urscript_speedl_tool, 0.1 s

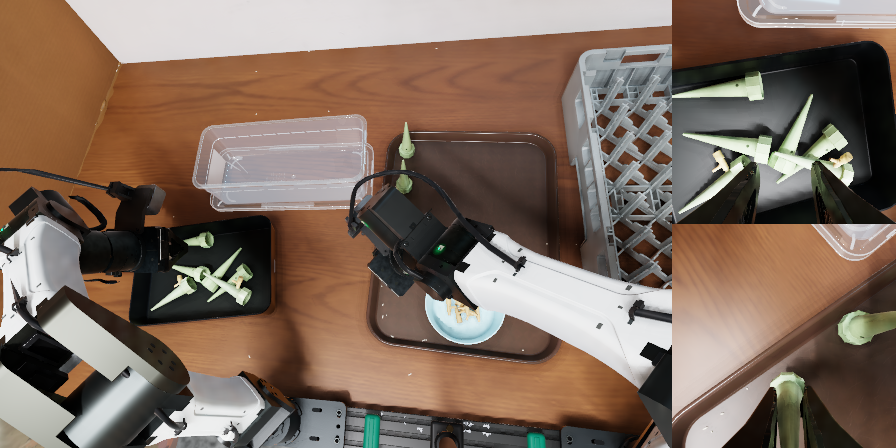R -45 670 226, -36 87 33, 69 0 73, 13. L -394 622 243, 20 92 35, 98 -17 -12, 28. Camera 754, -18 91 39, 98 19 0

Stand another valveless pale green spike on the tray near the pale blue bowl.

speedl(in_tool([0.000, 0.000, 0.000, 0.00, 0.00, 0.00]), a=5) # right
rq_move(235) # right
speedl(in_tool([0.002, -0.028, 0.108, 0.06, 0.00, -0.01]), a=5) # left
rq_move(180) # left
